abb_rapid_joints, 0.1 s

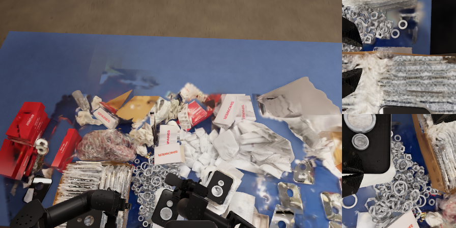R joints -23 -10 61 -114 76 89 99, 327 32 248, 11 35 -93, 94 -35 -2, 2. L joints -82 80 -119 -124 -57 -30 -49, 258 302 187, 9 0 -100, 6 100 0, 41. Camera 67 52 1527, 49 1 -87, 4 -100 1
T_ROB_R: MoveAbsJ [-23.2,-9.9,61.0,-114.0,75.5,89.4,99.5], vmax, fine, tool0;
T_ROB_R: g_MoveTo 2.0;
T_ROB_L: MoveAbsJ [-81.7,79.8,-118.7,-123.8,-56.8,-29.6,-48.8], vmax, fine, tool0;
T_ROB_L: g_MoveTo 40.9;

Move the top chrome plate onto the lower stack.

T_ROB_R: MoveAbsJ [-23.1,-15.9,59.2,-119.6,76.4,88.5,103.2], vmax, fine, tool0;
T_ROB_R: g_MoveTo 0.0;
T_ROB_L: g_MoveTo 41.9;
